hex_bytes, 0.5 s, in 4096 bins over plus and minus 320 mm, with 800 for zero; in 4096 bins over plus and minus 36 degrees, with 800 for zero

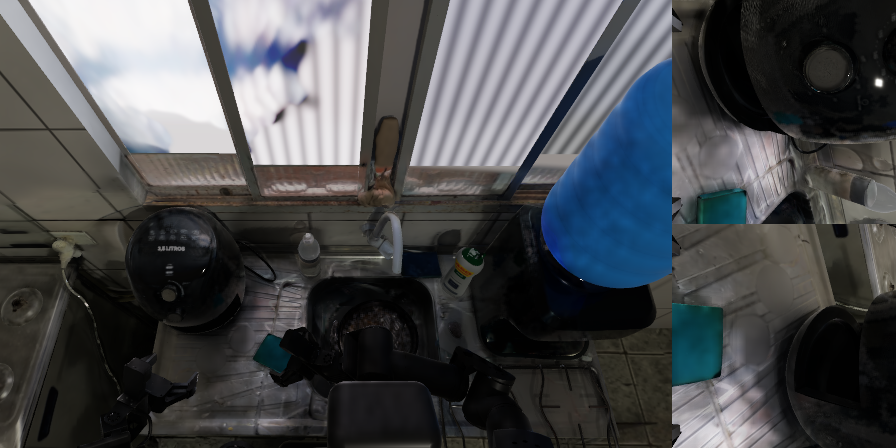R -145 1154 255, -72 61 31, 42 3 91, 107. L -375 1081 215, 30 57 76, 93 1 -37, 107. Camera 1234, 0 88 48, 100 0 0

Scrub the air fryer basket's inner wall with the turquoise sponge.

7D18038157E57B07CC000800800800800800800000
